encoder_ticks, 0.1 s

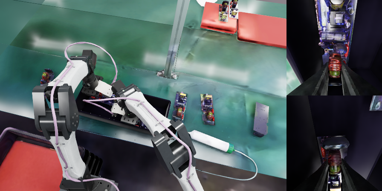R joints 48 139 118 -69 0 -39, 313 115 43, -1 -1 -100, 100 -6 0, 22. L joints 13 122 93 -60 0 106, 399 323 65, 3 0 -100, -100 6 -3, 23. Camera 53 4 814, 45 11 -89, 23 -97 0
2597,3631,3389,1258,2052,1607,22,2199,3434,3107,1368,2050,3258,23

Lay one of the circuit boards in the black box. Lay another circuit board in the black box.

2598,3615,3362,1287,2052,1619,0,2199,3461,3096,1396,2048,3252,0
